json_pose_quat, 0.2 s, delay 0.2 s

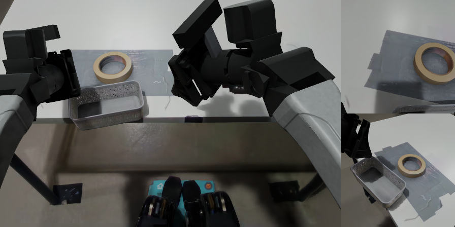R 454 5 176, 51 70 -50, 83 -56 6, 48. L 512 278 92, 77 9 -63, 17 -98 7, 45. Camera 73 21 611, 58 2 -81, 0 -100 -2
{"right": {"position": [0.454, 0.005, 0.176], "rotation": [0.212, -0.759, -0.418, -0.452], "gripper": 0.048}, "left": {"position": [0.512, 0.278, 0.092], "rotation": [0.003, -0.898, -0.094, -0.431], "gripper": 0.045}}

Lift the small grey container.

{"right": {"rotation": [0.212, -0.759, -0.418, -0.453]}, "left": {"position": [0.505, 0.281, 0.078], "rotation": [0.014, -0.888, -0.118, -0.445], "gripper": 0.046}}
